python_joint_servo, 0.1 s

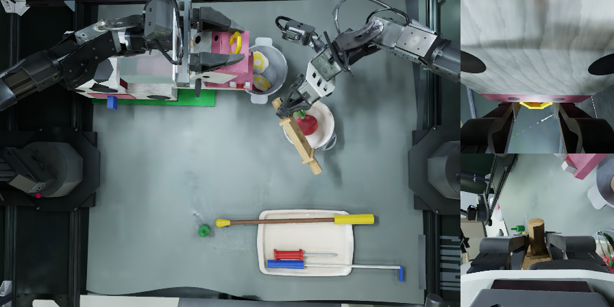R joints -42 5 27 66 61 -34, 119 -64 162, -46 69 -56, 49 -34 -81, 18. L joints 44 1 30 -112 49 126, 218 20 271, -3 -100 -8, 100 -3 -2, 39. Camera 9 3 859, 3 5 -100, 0 -100 -5
right.servo_j([-0.729, 0.094, 0.464, 1.147, 1.057, -0.586])
right.gripper.move(0.018)
left.servo_j([0.764, 0.025, 0.525, -1.955, 0.853, 2.196])
left.gripper.move(0.039)

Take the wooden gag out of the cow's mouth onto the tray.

right.servo_j([-0.578, 0.052, 0.406, 0.952, 1.019, -0.428])
right.gripper.move(0.000)
left.servo_j([0.776, 0.024, 0.532, -1.961, 0.846, 2.191])
left.gripper.move(0.033)
